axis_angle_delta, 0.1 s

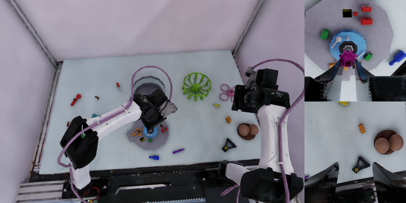R 251 -384 215, 49 -12 -86, -23 -97 0, 51. L 249 -2 86, 11 -26 -96, -91 -41 1, 16. Camera -91 5 923, 49 -2 -87, -7 -100 -1

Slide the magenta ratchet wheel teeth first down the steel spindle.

right position: 0.0 0.0 0.0; rotation: 0.08 0.97 0.23 0.1; gripper: 5.2
left position: 0.0 0.1 -1.0; rotation: 0.62 -0.45 0.64 0.3; gripper: 0.0
